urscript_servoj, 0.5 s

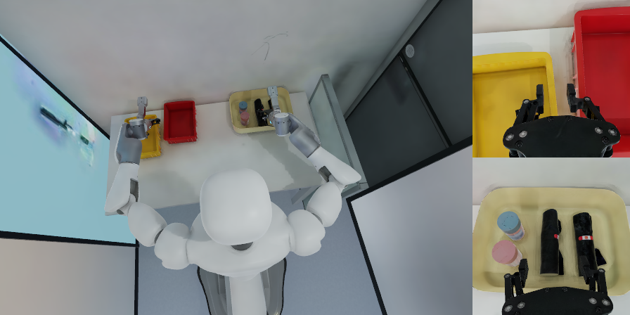R joints 70 44 -67 -88 103 41 -46, 636 -206 187, 74 8 -67, 10 -99 0, 69. L joints -75 45 71 -55 -82 49 9, 677 401 126, 65 0 -76, 1 -100 0, 30. Camera -38 6 1242, 37 -3 -93, -10 -99 -1
servoj([1.2233, 0.7729, -1.1614, -1.5290, 1.7941, 0.7079, -0.8028]) # right
rq_move(5) # right
servoj([-1.3102, 0.7852, 1.2383, -0.9662, -1.4370, 0.8476, 0.1629]) # left
rq_move(147) # left

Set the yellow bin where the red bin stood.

rq_move(1) # right
servoj([-1.2962, 0.9387, 1.2593, -0.9975, -1.3900, 0.8305, 0.0341]) # left
rq_move(146) # left
